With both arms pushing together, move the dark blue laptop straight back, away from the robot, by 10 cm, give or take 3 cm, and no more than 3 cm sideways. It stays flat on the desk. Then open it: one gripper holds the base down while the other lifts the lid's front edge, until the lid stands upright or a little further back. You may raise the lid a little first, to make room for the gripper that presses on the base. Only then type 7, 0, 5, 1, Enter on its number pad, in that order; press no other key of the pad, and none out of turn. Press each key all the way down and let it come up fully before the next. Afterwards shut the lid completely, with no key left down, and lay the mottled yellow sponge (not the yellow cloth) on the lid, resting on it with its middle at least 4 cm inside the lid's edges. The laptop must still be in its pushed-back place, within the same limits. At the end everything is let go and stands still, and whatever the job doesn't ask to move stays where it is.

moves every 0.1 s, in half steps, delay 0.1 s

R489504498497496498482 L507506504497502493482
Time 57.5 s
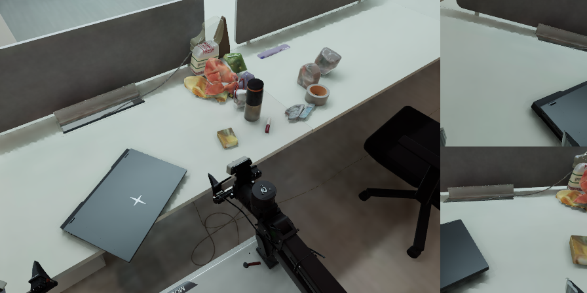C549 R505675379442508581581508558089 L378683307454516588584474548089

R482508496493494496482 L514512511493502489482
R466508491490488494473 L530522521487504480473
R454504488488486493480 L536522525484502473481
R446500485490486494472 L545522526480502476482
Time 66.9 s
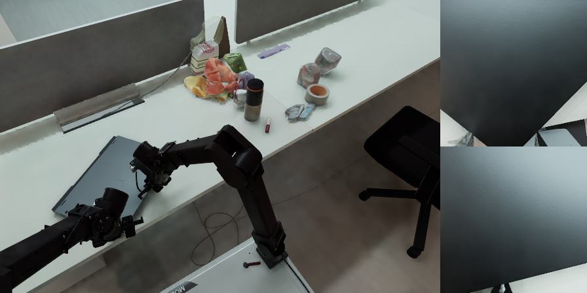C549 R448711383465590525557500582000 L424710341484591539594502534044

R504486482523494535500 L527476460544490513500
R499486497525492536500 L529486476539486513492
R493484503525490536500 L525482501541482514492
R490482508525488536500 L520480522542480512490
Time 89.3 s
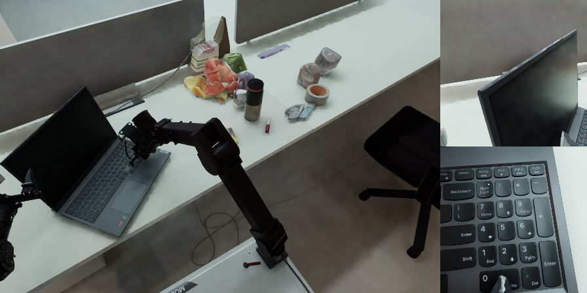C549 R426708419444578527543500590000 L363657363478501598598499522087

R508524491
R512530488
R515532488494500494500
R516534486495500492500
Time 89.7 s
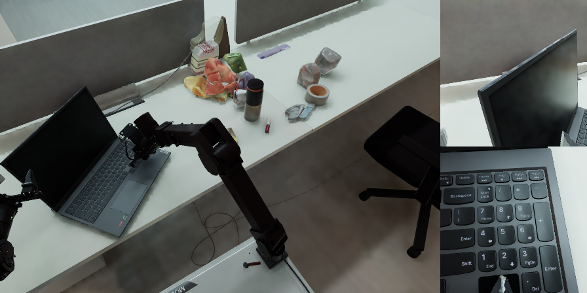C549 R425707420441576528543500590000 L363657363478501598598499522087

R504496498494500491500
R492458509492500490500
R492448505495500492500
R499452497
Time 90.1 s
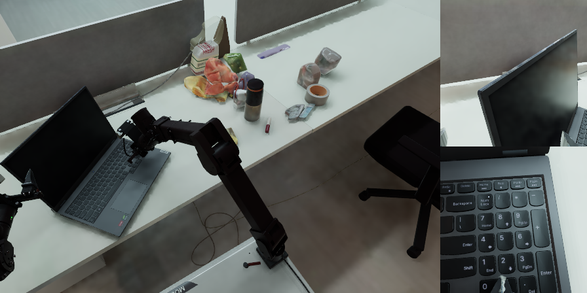C549 R424701421443578526543501590000 L363657363478501598598499522087

R492482497
R479488508
R475498510
R485512505
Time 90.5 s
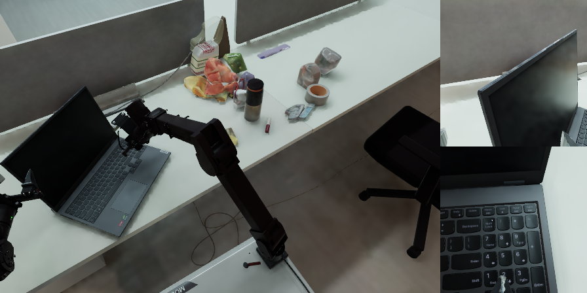C549 R420698422444579526543500590000 L363657363478501598598499522087

R489512503
R490510505
R490512505
R491514504
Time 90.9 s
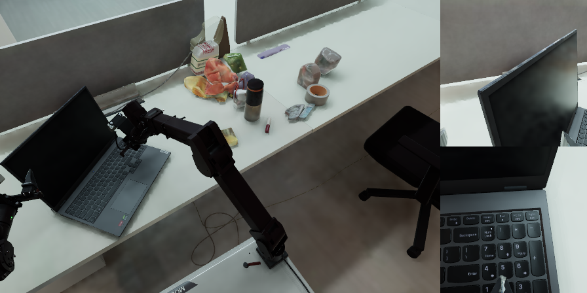C549 R418700423444579526542500591000 L363657363478501598598499522087

R491514504
R494508501
R497504501
hold
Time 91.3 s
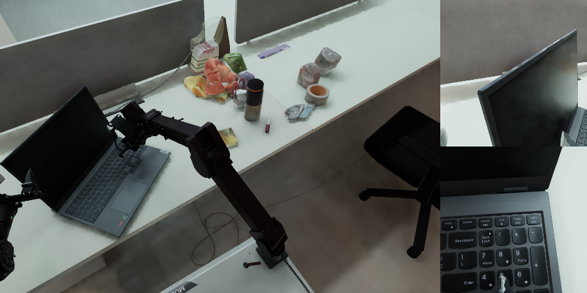C549 R417701424445579526542500591000 L363657363478501598598499522087

hold
R501504498
hold
R501520498
R501538498
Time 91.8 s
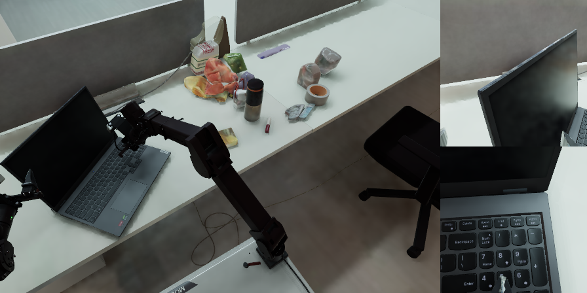C549 R417702424445579526543500591000 L363657363478501598598499522087

R501540498
R500534500
R501526498
R505524496
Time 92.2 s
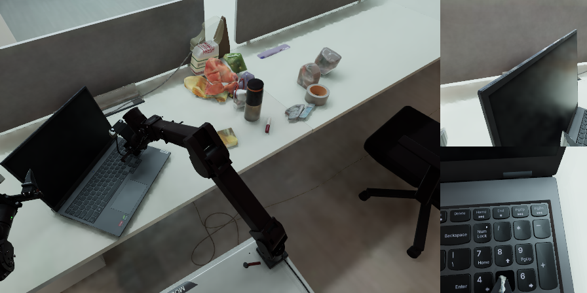C549 R417707424444578526542500591000 L363657363478501598598499522087

R511530490
R515536488496500495500
R516538486494500494500
R518540486494500491500
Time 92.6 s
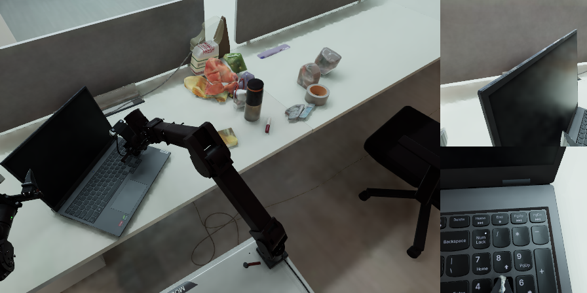C549 R417707424441575529542499591000 L363657363478501598598499522087

R507502497492500490500
R494464506490500489500
R504452493494500491500
R519448477
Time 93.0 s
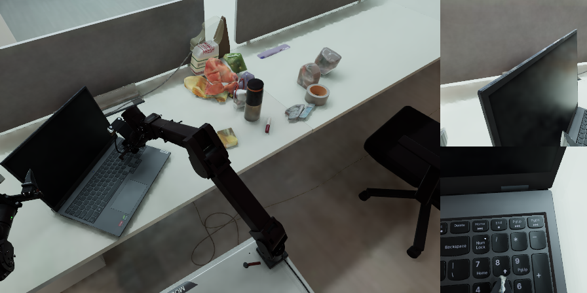C549 R416703425444579526542500591000 L363657363478501598598499522087

R520476472
R510490480
R507504488
R506502490
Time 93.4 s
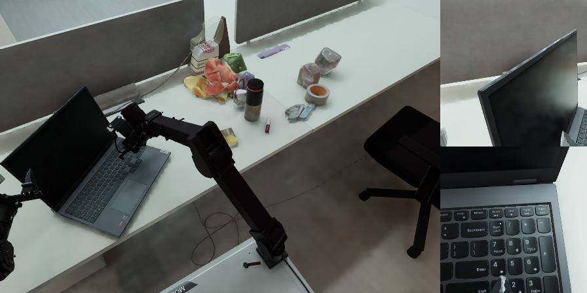C549 R419702420446581524542501591000 L363657363478501598598499522087

R504496493
R501494491
R501494494
R499492497
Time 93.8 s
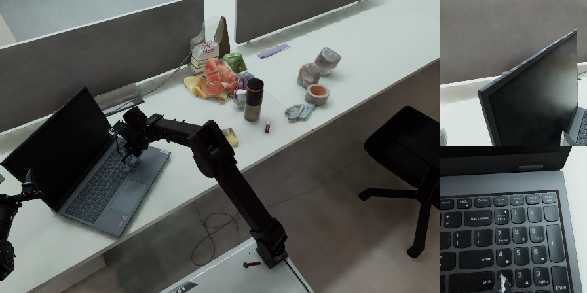C549 R420703418446580524542501591000 L363657363478501598598499522087

R499488502
R499488502
R499490502
R499492502
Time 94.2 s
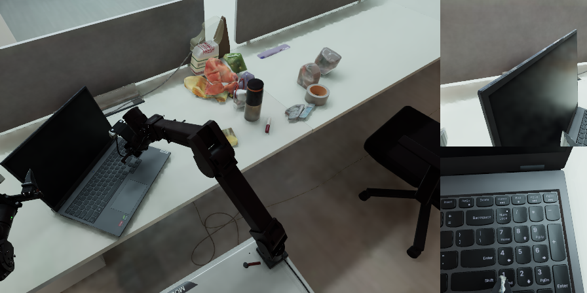C549 R420702418445580525542500591000 L363657363478501598598499522087

hold
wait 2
R499514502
R500530504
R501538503
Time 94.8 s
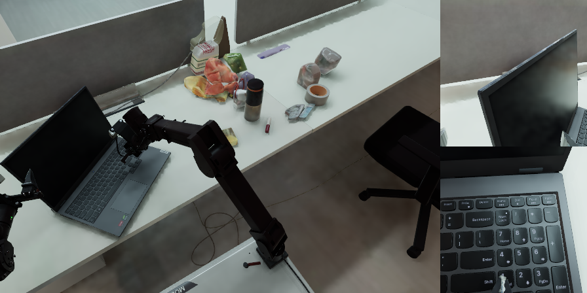C549 R420703418445579526542500591000 L363657363478501598598499522087

R503542502
R507538497
R508532495
R509528496
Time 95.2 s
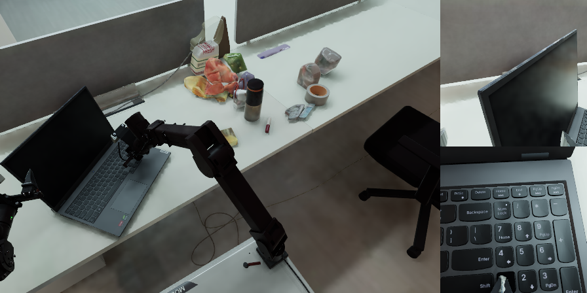C549 R420707418443578526542500591000 L363657363478501598598499522087

R513532494
R515534491496500495500
R516536489494500494500
R503498499493500493500
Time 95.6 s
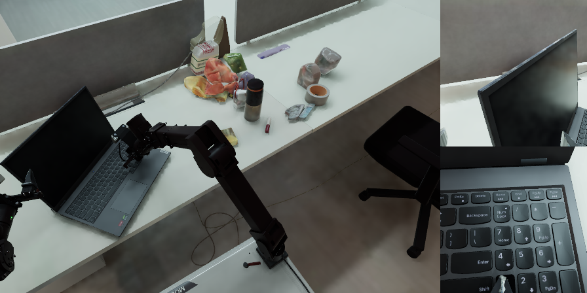C549 R420707418441576528542499591000 L363657363478501598598499522087

R489460510492500490500
R501452510494500494500
R519460507
R529490513496500495500
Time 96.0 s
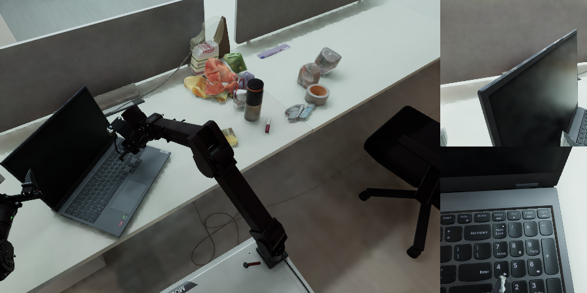C549 R420700420444579526543500590000 L363657363478501598598499522087

R528496527
R522498530
R514502523
R507506511
